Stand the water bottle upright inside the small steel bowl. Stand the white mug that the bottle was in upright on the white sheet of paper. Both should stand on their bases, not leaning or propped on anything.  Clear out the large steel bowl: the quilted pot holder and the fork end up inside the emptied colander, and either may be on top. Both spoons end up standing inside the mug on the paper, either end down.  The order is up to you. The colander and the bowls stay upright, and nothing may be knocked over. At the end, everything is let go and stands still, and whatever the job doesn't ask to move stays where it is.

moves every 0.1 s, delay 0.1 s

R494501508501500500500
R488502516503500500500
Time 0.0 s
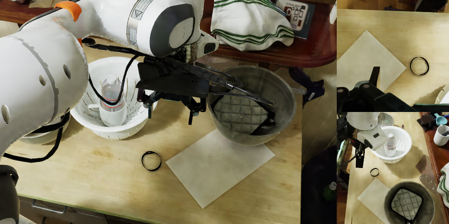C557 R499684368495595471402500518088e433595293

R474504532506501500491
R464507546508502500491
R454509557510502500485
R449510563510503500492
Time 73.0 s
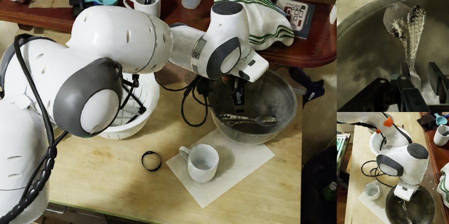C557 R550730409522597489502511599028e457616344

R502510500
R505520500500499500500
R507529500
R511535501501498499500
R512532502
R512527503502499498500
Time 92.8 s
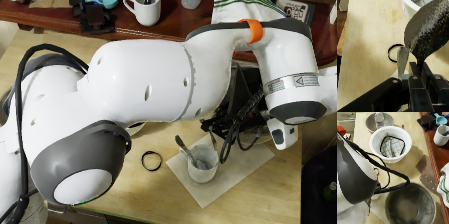C557 R517698371430569517524501597008e464606318

R494515499501503499492
R499507502501502498492
R502502504501502497492
R504501505501502497492
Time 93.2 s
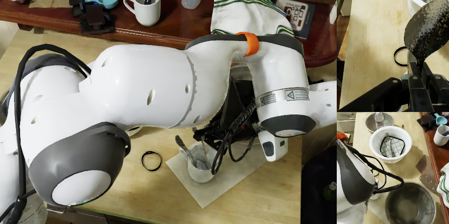C557 R515702369429568517525502597008e463605318

R505501506501502497492
R505502506501502497492
R504502505
R502501504
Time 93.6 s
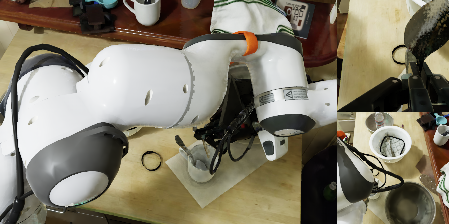C557 R516702370431570518525500597008e463605318

R501501502
hold
hold
hold
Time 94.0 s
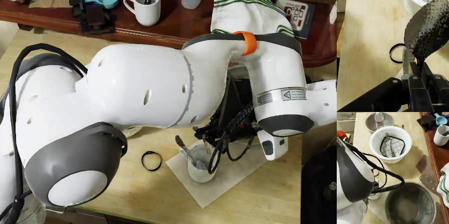C557 R516703371431570519526500596008e462605318

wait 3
R500509500
R500519499
R499532499
R500541499
R501547499
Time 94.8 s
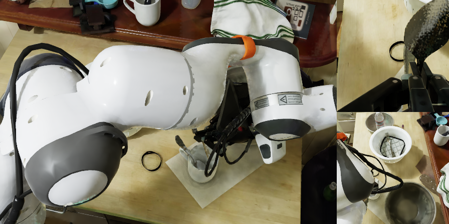C557 R515709370432571520528500596008e464606319

R502550500
R502545501
R502539501
R503531502
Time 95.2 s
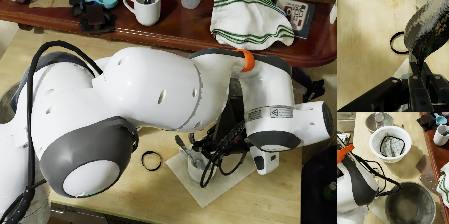C557 R515720370432570520529501596008e466608322

R503525502
R503517502
R503511501
R503508501
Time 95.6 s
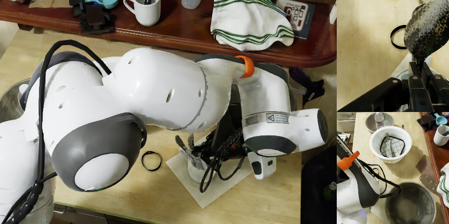C557 R515725370432570519528501596008e468610324

R503506501
R503506501
R503504501
R504503501500499500522
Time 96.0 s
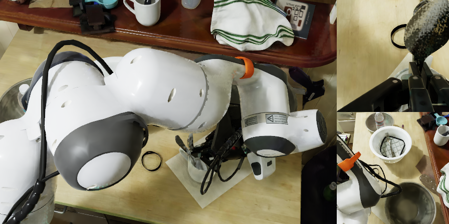C557 R515727370431570519527500596008e468611325

R504501501500500500522
R503499500500500500522
R501498500500500500513
hold
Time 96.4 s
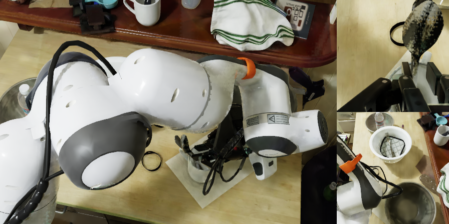C557 R516727370432571519527500596031e469611325

R498499500
R497499499
R498499499
R498499499
R498499499
R498499499
R498499499
R498499499
R498499499
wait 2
R507492497
R515484495
R526468494499500496500
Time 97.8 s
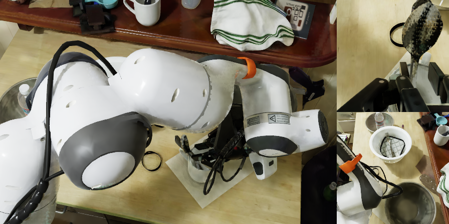C557 R516726370431570519526500596030e469611325

R536456493497500491500
R536445497493500481515
R531438503490500472515
R522438509489501467524
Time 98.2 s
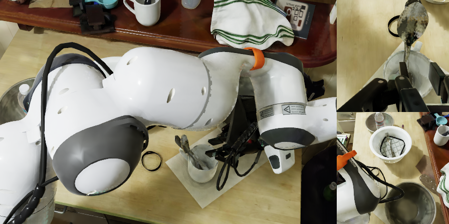C557 R527714369441579516525499597040e465608321

R513441514490501464515
R505456512492502470515
R500470507494502477510
R498487502497502486500
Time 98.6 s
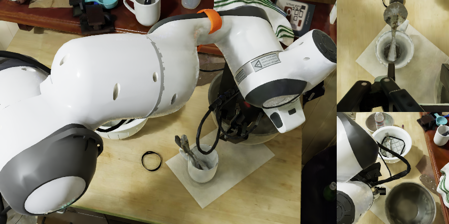C557 R532697374468594508525500597060e454600313

R499498498498502492500
R501504497499502495500
R501505498499502496500
R501503499499502496500
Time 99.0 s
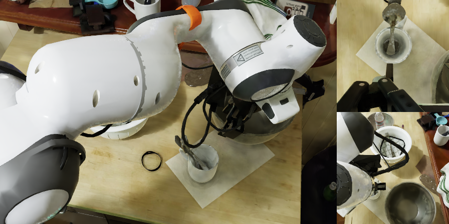C557 R531696373472596507525500597060e450599309

R501501499499501497500
hold
hold
hold
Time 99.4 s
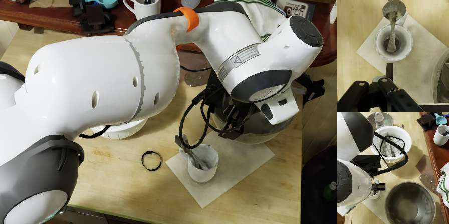C557 R531696373475596507526500597060e450598308

hold
hold
hold
hold
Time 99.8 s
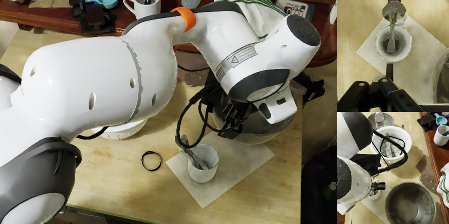C557 R531696373475597507526500597060e449598308

hold
hold
hold
hold
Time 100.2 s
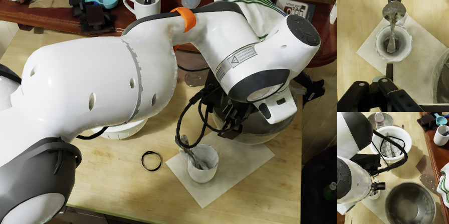C557 R531696373475597507526500597060e449598308

hold
hold
hold
hold
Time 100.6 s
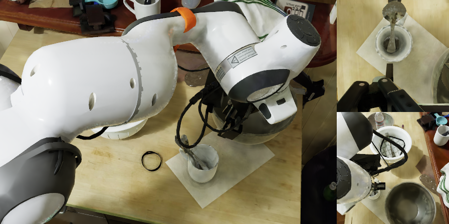C557 R531696373475597507526500597060e449598308

hold
hold
hold
hold
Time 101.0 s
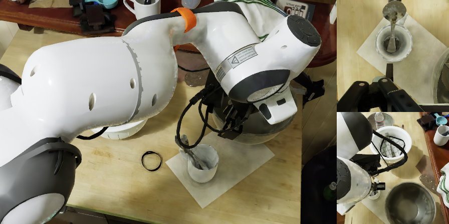C557 R531696373475597507526500596060e449598308

done
